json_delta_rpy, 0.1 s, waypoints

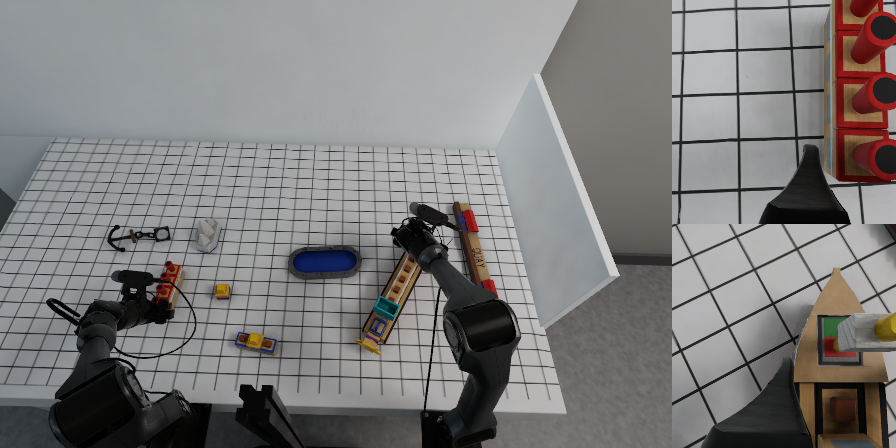R 424 -250 91, 45 -24 -86, -49 -87 -1, 74. L 248 395 60, 50 -3 -86, -8 -100 -1, 55. Camera -101 -35 988, 54 0 -84, 3 -100 2

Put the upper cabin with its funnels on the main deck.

{"right": {"position": {"x": 0.3, "y": -0.3, "z": -0.4}, "rotation": {"roll": -0.2, "pitch": 0.3, "yaw": 0.3}}, "left": {"position": {"x": 7.6, "y": -1.3, "z": -18.5}, "rotation": {"roll": -0.6, "pitch": 0.5, "yaw": 0.3}}}
